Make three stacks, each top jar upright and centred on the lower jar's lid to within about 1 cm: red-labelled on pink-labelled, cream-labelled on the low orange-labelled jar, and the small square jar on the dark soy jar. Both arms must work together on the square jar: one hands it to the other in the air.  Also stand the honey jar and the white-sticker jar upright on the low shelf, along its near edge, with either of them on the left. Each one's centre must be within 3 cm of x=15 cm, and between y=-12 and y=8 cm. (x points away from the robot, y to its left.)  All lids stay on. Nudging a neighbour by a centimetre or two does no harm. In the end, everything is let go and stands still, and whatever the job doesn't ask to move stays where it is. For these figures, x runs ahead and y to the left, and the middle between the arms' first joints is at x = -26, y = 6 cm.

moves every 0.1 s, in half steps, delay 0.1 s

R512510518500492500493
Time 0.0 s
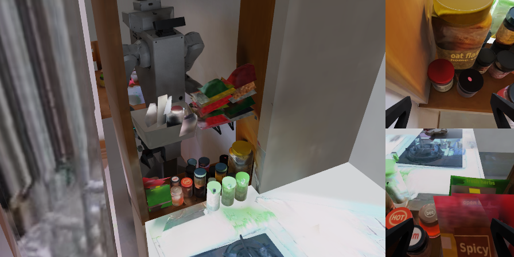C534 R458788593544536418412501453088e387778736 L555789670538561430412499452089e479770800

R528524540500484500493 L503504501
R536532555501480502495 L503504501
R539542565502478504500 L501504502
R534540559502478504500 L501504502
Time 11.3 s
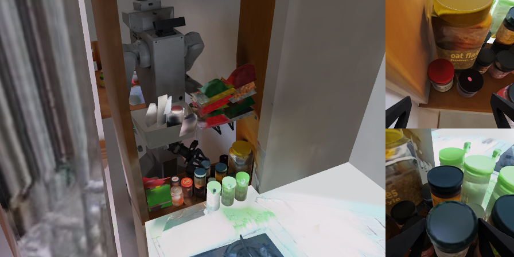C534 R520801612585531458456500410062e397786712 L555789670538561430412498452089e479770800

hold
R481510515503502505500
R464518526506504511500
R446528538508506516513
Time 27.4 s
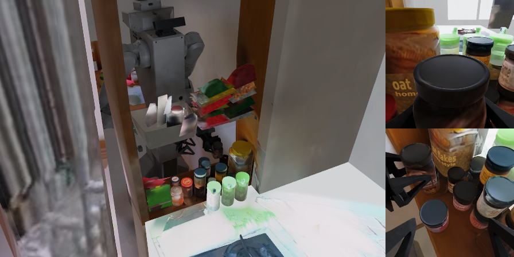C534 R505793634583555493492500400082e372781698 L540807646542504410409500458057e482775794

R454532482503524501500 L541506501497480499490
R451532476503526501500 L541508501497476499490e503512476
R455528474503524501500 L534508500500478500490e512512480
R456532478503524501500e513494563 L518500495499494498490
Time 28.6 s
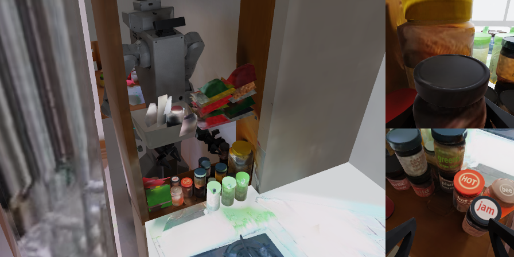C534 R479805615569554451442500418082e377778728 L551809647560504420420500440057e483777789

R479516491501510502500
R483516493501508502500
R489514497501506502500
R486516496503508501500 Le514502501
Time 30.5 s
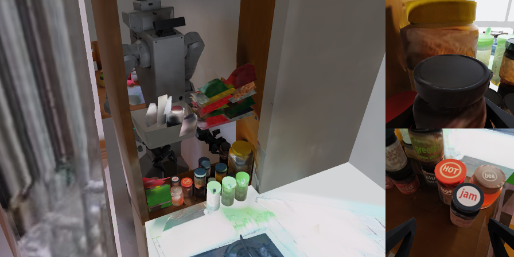C534 R474809611563555445434500425082e380778732 L553809647561503421421500439057e485777789

L500518500
L500512500
R502498483500500500487 L500504500500500500520
R505496463500500500487 L500502500500500500520
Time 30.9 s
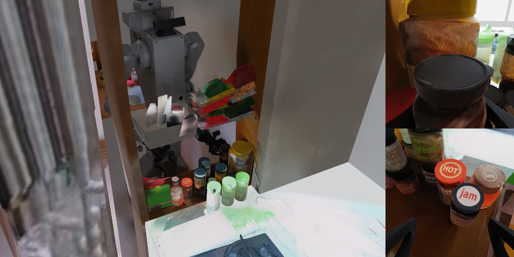C534 R473810611563555445434500425080e380778731 L553811647561503421421500439059e485778788

R508494451501500502491 L501504502501500502516
R508486443 L499510503
R506488465 L488512520
R501496486 L476512536
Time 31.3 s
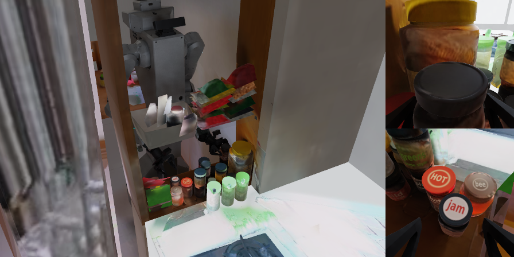C534 R474809603562555444433500426070e382781725 L553809646561501421421499439075e485777789

L463516558
L460522574505502502500
L475522554507500501500
L488518550507500501510
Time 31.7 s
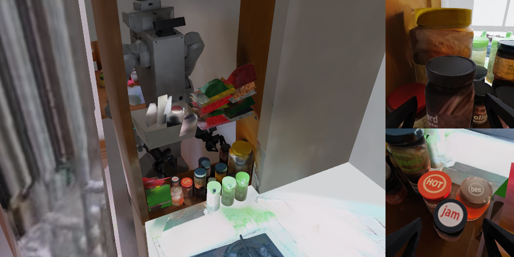C534 R475808601562555444433499426070e383781723 L547808655560500420420499440075e482774796

L495508546505500502510
L495508550505500502506
L492518549505500502500
L496518536
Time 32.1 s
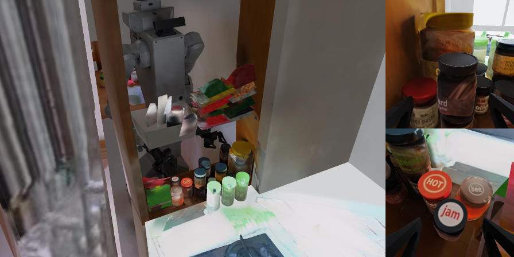C534 R475808601562555444433500426070e383781723 L546806660560500420420499440084e481770802

L500516530505498502500
L499514528
L500512525e512488523
L498516526e515488524
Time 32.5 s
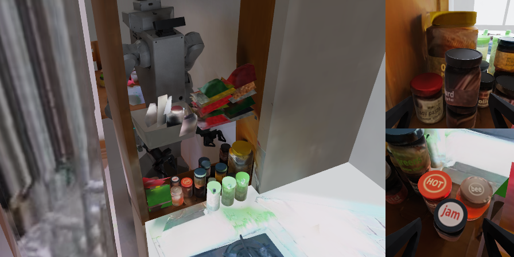C534 R474808601562555444433500426070e383781723 L545807666561500421421499439084e481768805

L502514526
L500514525
L496516522
L497516515
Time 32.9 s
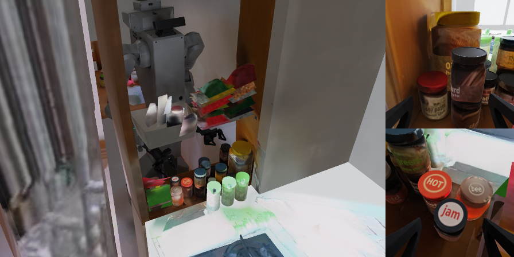C534 R474808601562555444433500426070e383781723 L546807669560500420420500440084e483766809

L498514510
L499512507
L498514508
L498510508
L499510507
L498510505
L498510505
L498510505
L498510505
L498510505
L500508504
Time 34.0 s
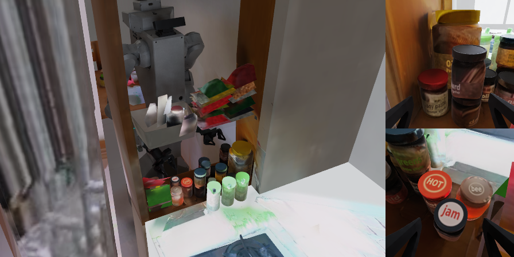C534 R474808601562555444433500426070e383781723 L545808670560501420420500440084e482765809

L499506503
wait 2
R510512493
R518526488503502501500
R523536483
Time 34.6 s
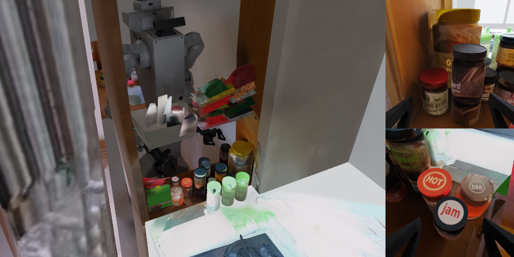C534 R475811602562556445433500426070e383781723 L545808670561501420420500439084e482765810

R527524479
R519516481
R513512482
R516508483497498499500
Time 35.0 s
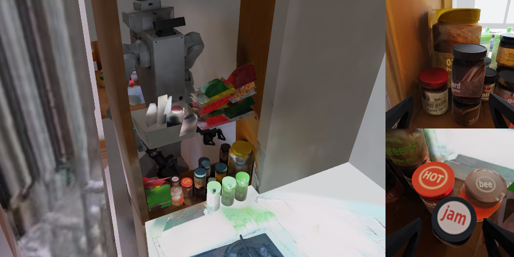C534 R478817599561557446433501426070e387783720 L545808670561501420420500439084e482765810

R513502486
R507496492497500499466
R502496495498500501466
R503498496500500500479
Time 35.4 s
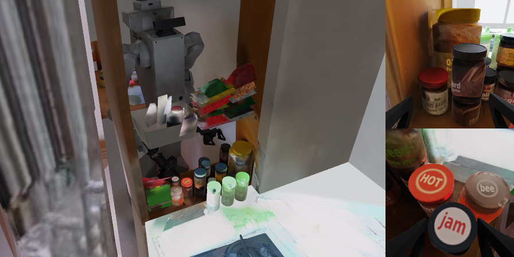C534 R480818598562557446433501425055e388783719 L545808670561501420420500439084e482765810

R503498496500500500482
R502496495497500499482
R502496495497500499482
R503482501
R505468509
R506472506
R509476500
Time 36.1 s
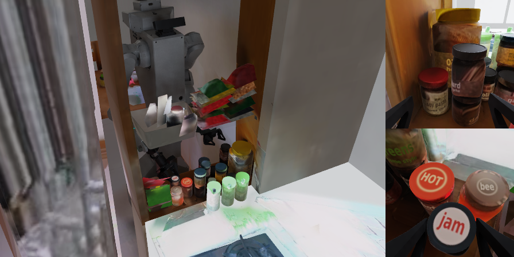C534 R479817599561559446433501426054e388783719 L545808670561501420420500439084e482765810

R505484497
R504484495
R506484494
R506484494
R505484493
R506484494
R506484494
R506484494
R506486494
R504486495
R506486494
R506486494
R506484494
R505486493
R504486495
R506486494
R506486494
R506486494
R504486495
R504486495
R504488495
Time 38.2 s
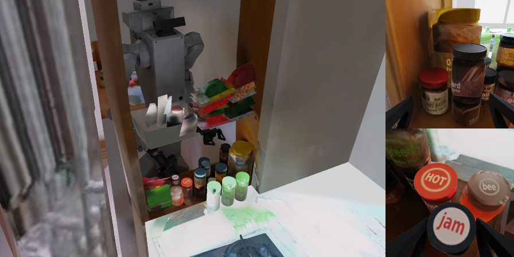C534 R479816599561558446434501425054e387783720 L545808670561501420420500439084e482765810

R504490495
R504490495
R503492496
R503492496
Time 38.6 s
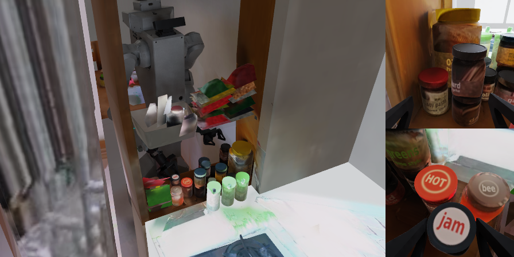C534 R480816599561558446434501425054e387783720 L545808670561501420420500439084e482765810

R501496497
hold
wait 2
R509494525500498500490
R516488551500496500490
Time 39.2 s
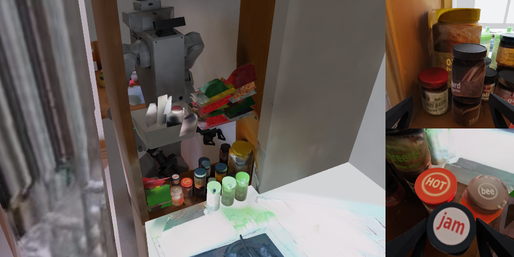C534 R480815599562557446434501425054e387783719 L545808670561501420420500439084e482765810

R527490572501494497490
R528504578502494499490
R529512575502494499490
R516506546
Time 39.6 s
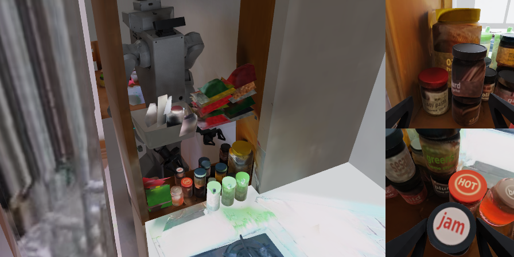C534 R485812609564556448437501423054e386781725 L545808670561501420420500439084e482765810

R514508535
R514508531498498501490
R515512537
R519512540502496499490
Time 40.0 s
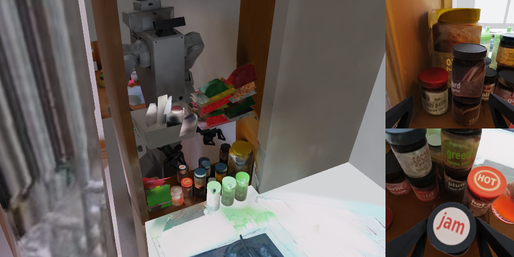C534 R489813616565555447437499422054e386780730 L545808670561501420420500439084e482765810

R511512533
R504510520
R501512511
R501516506500498500490
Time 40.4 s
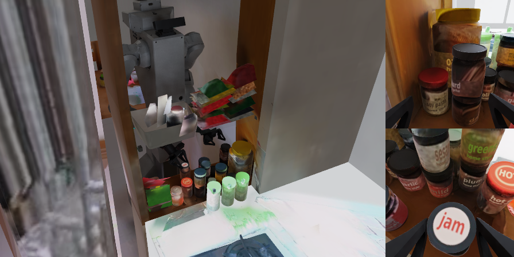C534 R492814623567555450440501420054e386779733 L545808670561501420420500439084e482765810

R500522509
R500524509
R500522509
R500520509
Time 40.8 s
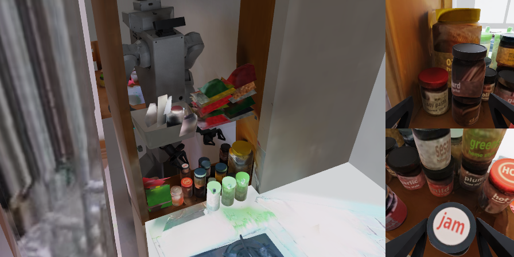C534 R493817623567555450440501420054e386779733 L545808670561501420420500439084e482765810

R499514507
R498510505
R498510505
R497510506
R497510506
R498510505
R498510505
R497510506
R497510506
R498510505
R498510505
R498510505
R497510506
R497510506
R497510506
R498508505
R498508505
R497508504
R498508505
R498508505
R497506504
R497506504
R499506503
R499504503
hold
R499502503500500500520 L508476489506500506500
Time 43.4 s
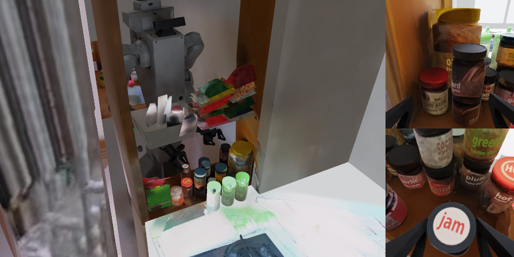C534 R493818624567554450440501420054e386779733 L545808670561501420420500439084e482765810

R500502500500500500520 L514454475512500510500
R500502500500500500517 L518428466512500510500
L521426464512500510500
L523428463512500510500
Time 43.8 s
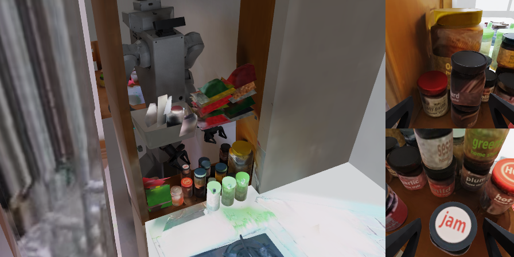C534 R493817624568554450440500420070e386779733 L547801667560514422421500439084e482765809

R498504501 L515448474505500504500
R486500508 L514448472506500506500
R472498515501498502500 L517448468512500510500
R464498522 L520432462513500511500e519530458
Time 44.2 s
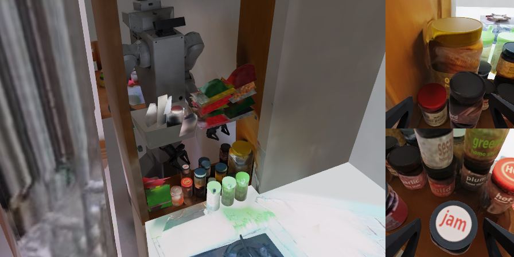C534 R493817624568554450440500420071e386779734 L550793662559525423420501439084e484768806

R471500513 L519436467503498505500
R458496515503496501514 L517450473505498504500
R441490520502494499514 L516462478510498506500
R429490520499496503509 L514458475508500507500
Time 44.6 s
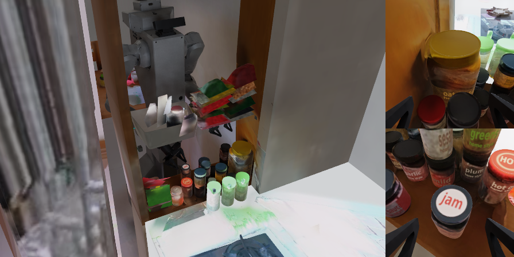C534 R486816627569554452442502418079e379776736 L553783656557534425420501440084e487772800

R424498520500496504500 L514458479
R429492520 L509480491
R431488519500496500500
R430492517501496502500 L498504501
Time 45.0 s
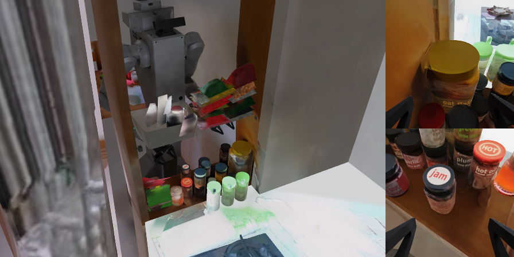C534 R472813630570554453444500417083e368770740 L555776653557535426420500439084e488775795

R437494518
R449494516
R459494513501496502500
R473498510e471482502
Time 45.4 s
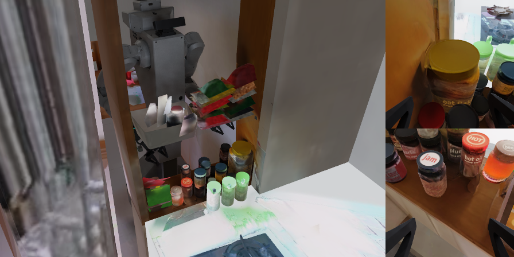C534 R460812632570554454445500416083e359764743 L555776653557536426420500439084e488775795

R477496508
R478496505
R479496507
R483498507
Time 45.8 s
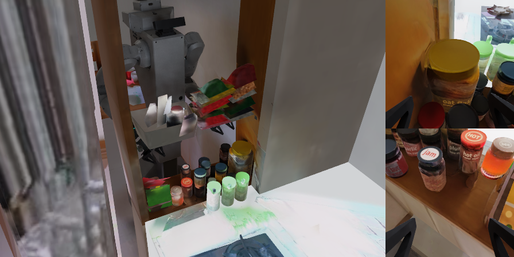C534 R456811633570555455446500416083e355761744 L555777653557536426420500439084e488775795

R485498506
R484498504
R482498505502498499500
R487498505
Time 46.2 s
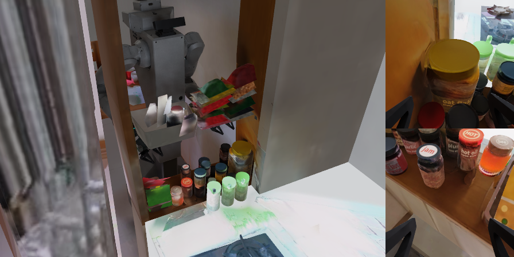C534 R453811634571555455446500416083e353759745 L555777653557536426420500439084e488775795

R492500502
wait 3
L499502498e499500498
L495502491500502500500e502502495
L492504481500506500500e505506488
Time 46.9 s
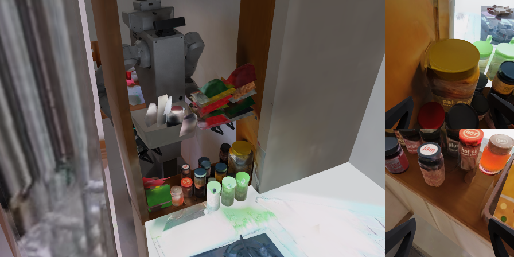C534 R452810634571555456447501415083e352758745 L555777653557536426420500439084e488775794

L487504471499510498500e509510484
L482500458497512499500e512514476
L475502450497516499500e514516472
L473502444497518499500e519518467
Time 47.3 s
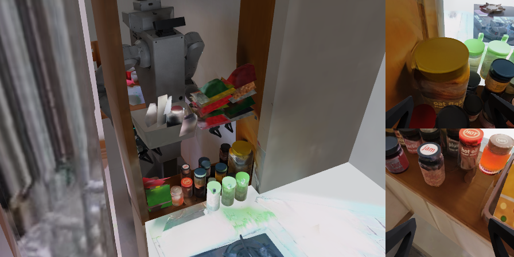C534 R452810634571555456447501415083e352758745 L551779648551536422416500445084e489777792

L469504437499520498500e520518462
L462504432498524496500e523520458
L459502427498526496500e526520455
L455504424498528496500e528520451
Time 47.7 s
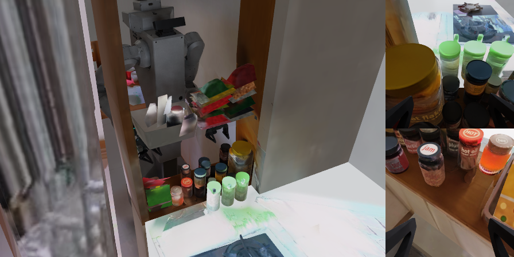C534 R452810634571555456447501415083e352758745 L543781635538536415409500459084e492780784

L451504422498530496500e530520446
L448504424500530496500e531518443
L443504424502532495500e532518442
L441506423502534495500e535516438
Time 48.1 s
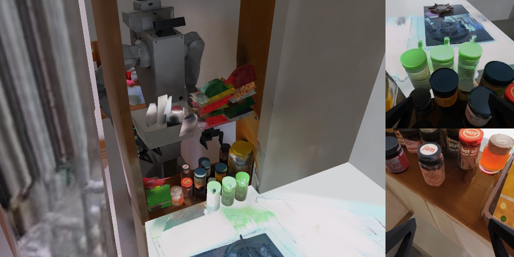C534 R452810634571555456447501415083e352758745 L531783621519535408402501480084e497784775

L442506425502532495500e538514435
L442506429503534494500e539512434
L439508433505536493500e539510434
L444508437505534493500e540508431
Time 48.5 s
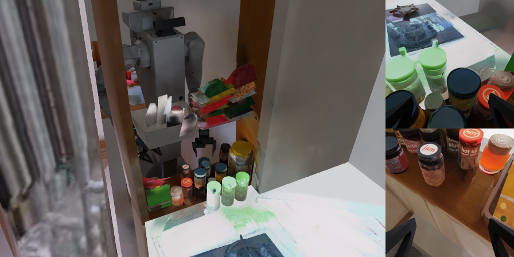C534 R452810634571555456447501415083e352758745 L517786607496538408400503506084e503786763

L444508442505534493500e540504431
L447510447507534492500e540502431
L451512451509532491500e540500431
L458512455510532488500e540496431
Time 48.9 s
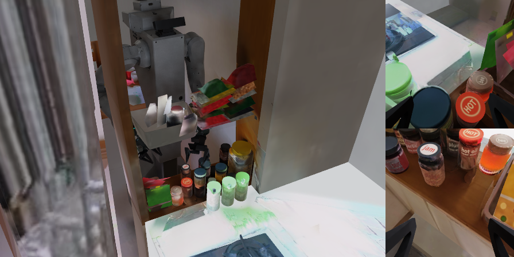C534 R452810634571555456447501415083e352758745 L503789596474543414405506531084e510787750

L460512460510532488500e540494431
L467514463510530490500e539492434
L472514469512528489500e539490436
L479514473514526488500e537488437
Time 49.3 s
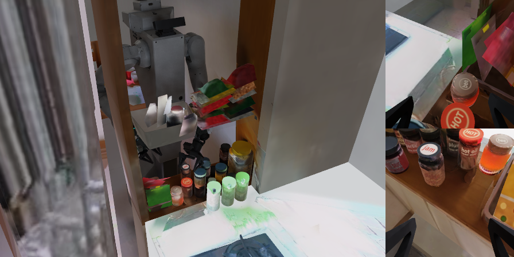C534 R452810634571555456447501415083e352758745 L493793590458552426415508553084e516786737

L483512477512524489500e536486440
L490512478512522489500e533484444
L495514482512520489500e534482448
L499512485512518489500e532482449
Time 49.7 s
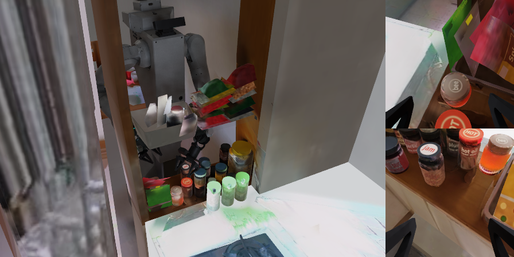C534 R452810634571555456447501415083e352758745 L487797587450562440427506568084e522783726

L502508487512518489500e529482453
L507508487512516489500e527482456
L510506488510512490500e525482462
L510504490509510491500e523484467
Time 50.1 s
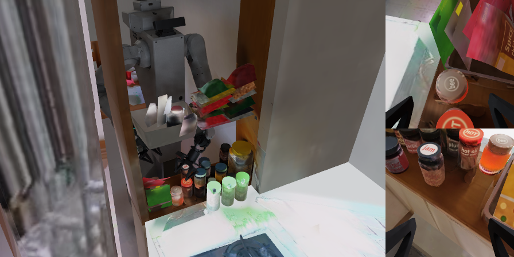C534 R452810634571555456447501415083e352758745 L486800585447570453436504577084e527780717

L511504494507510492500e520486474
L513504495508508494500e517488477
L512502496506506494500e515490481
L511500494504504495500e510492485
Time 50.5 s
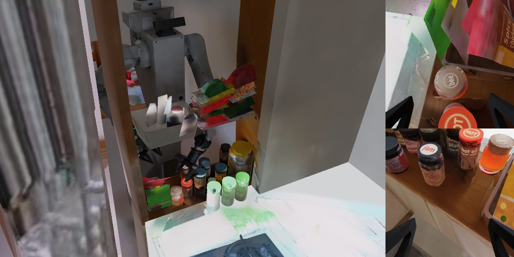C534 R452810634571555456447501415083e352758745 L486801585447575461442501581084e530778712

L509498495e509494491
L507500496e505498497
L504500498
hold
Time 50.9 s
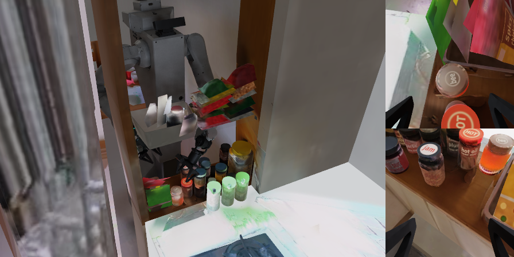C534 R452810634571555456447501415083e352758745 L487801584447576463443501582084e531777711

hold
hold
hold
L504498500
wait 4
L486512491501500497500
L471524484503500494500
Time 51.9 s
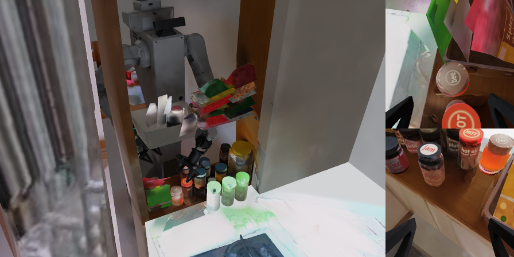C534 R452810634571555456447501415083e352758745 L488802584448577463443501582084e531777710

L462544480506502494500
L454548477505504497500
L468534483
L483534489e467504493
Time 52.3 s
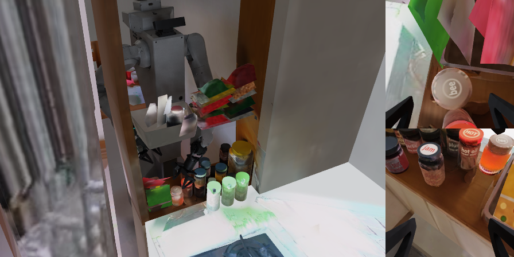C534 R452810634571555456447501415083e352758745 L482811581451581467444500583084e527776706

L487536493e468506499
L490542498
L487530505
L488522504
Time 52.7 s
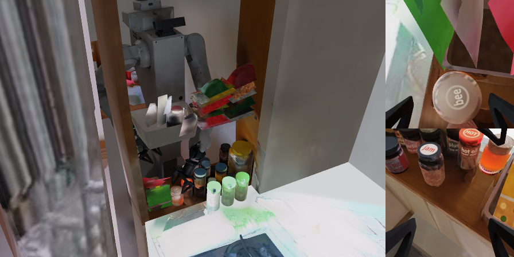C534 R452810634571555456447501415083e352758745 L481817579452581466443501582084e523777705

L490518498
L490514498
L492510502501498502460
L494504501501498502460
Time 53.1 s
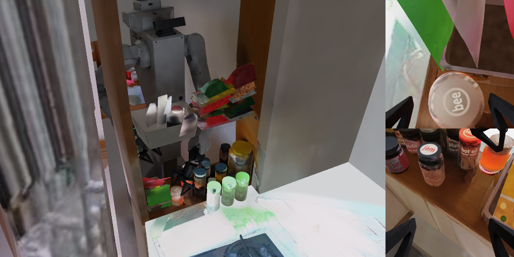C534 R452810634571555456447501415083e352758745 L481820579452581466443500582084e521777705

L494502501501500502472
L496502500500500500484
L496502500500500500484
L496502500500500500484
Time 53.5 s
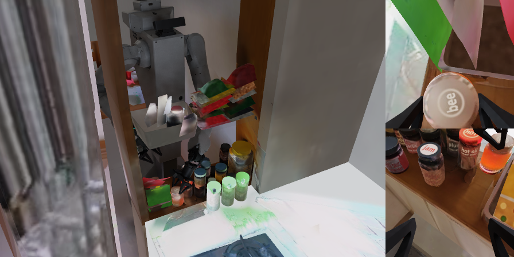C534 R452810634571555456447501415083e352758745 L480820579451581467443500582059e521777705

L494488506
L491476514
L492480511
L488484504
L495492498
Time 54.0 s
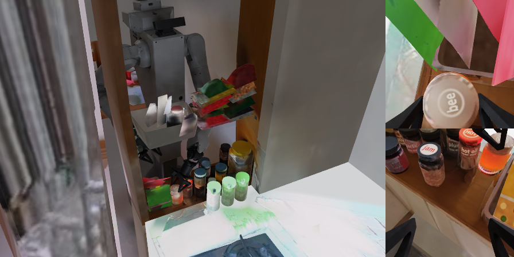C534 R452810634571555456447501415083e352758745 L479819582452582468443499582059e521778707

L496492497
L498492496
L496494497
L498496496
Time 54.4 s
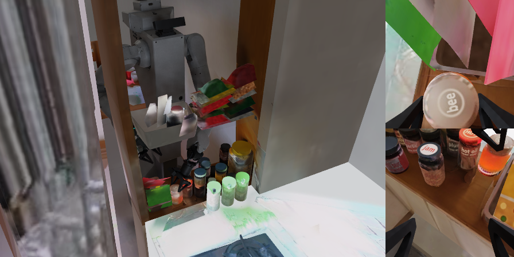C534 R452810634571555456447501415083e352758745 L479819582452582468443499582059e521778707

L499496498
L497498499
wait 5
L496496518
L492496536499500503490
L491498550
L488506558
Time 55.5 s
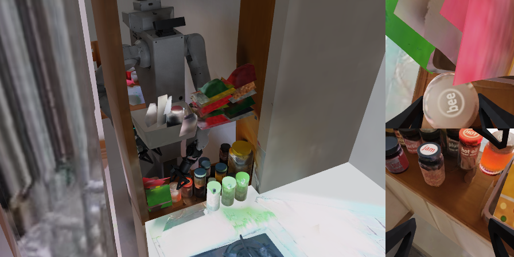C534 R452810634571555456447501415083e352758745 L476816584450580466444500583059e521779710

L489510565
L487508568501498497490
L487508573501496497490e482522573
L488510575e477522576
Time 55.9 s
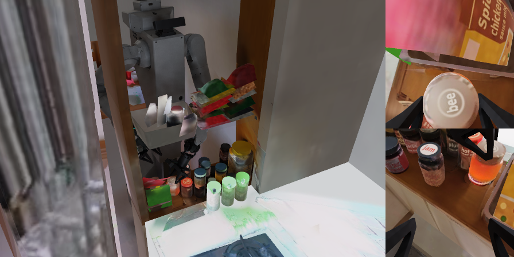C534 R452810634571555456447501415083e352758745 L474816597452580466442500582059e522782721

L485510560503496501490
L484512554
L491508543500498500490
L498506535
